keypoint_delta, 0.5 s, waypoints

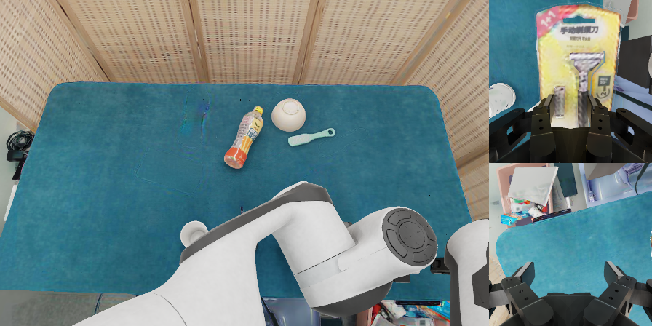R 437 654 22, -1 100 3, -96 -1 27, 85. L 198 679 55, 2 100 0, -7 0 -100, 38. Camera 867, -1 92 39, 100 1 0

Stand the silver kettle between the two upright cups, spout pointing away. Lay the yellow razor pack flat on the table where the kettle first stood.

R574490500500498482500500508 L550530489498501529494501472
